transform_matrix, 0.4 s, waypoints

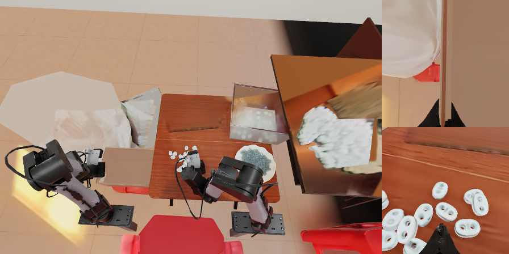R 269 -19 12, 88 25 -41, 29 -96 4, 0. L 227 408 -64, 49 -13 -86, 1 -99 15, 3. Camera -119 -21 953, 51 1 -86, 5 -100 2
right matrix: 0.384 0.287 0.878 0.269 0.153 -0.957 0.246 -0.019 0.910 0.039 -0.412 0.012; gripper: 0.000
left matrix: 0.871 0.006 0.490 0.227 0.079 -0.989 -0.127 0.408 0.484 0.149 -0.862 -0.064; gripper: 0.003

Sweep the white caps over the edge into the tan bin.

right matrix: 0.374 0.284 0.883 0.269 0.117 -0.959 0.259 0.049 0.920 0.006 -0.392 0.013
left matrix: 0.871 0.006 0.490 0.228 0.079 -0.989 -0.127 0.408 0.484 0.149 -0.862 -0.064; gripper: 0.000
